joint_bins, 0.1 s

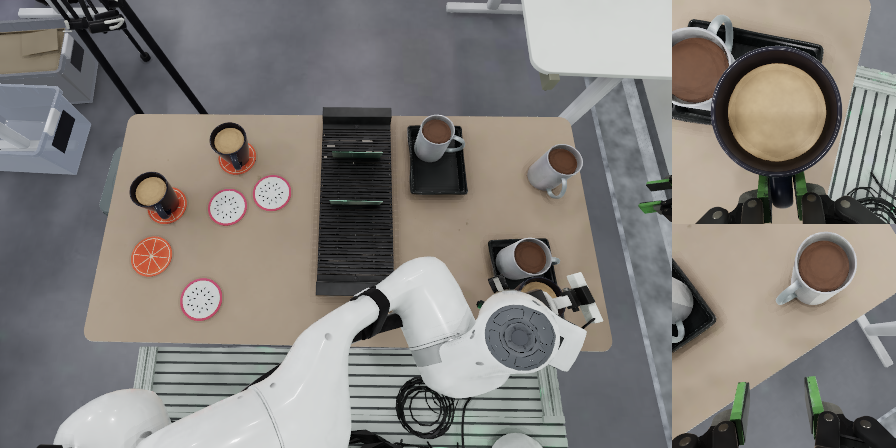R joints 7 2 -34 -113 26 114 -97, 553 -592 198, 19 34 -92, 87 -50 0, 42. L joints -55 33 -12 -85 7 141 4, 340 -323 136, 13 -40 -91, -95 -31 0, 16. Camera 294 2 855, 29 2 -96, 1 -100 -2

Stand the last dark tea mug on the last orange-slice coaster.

128 128 128 128 128 128 128 131 138 112 122 103 120 136 143 0
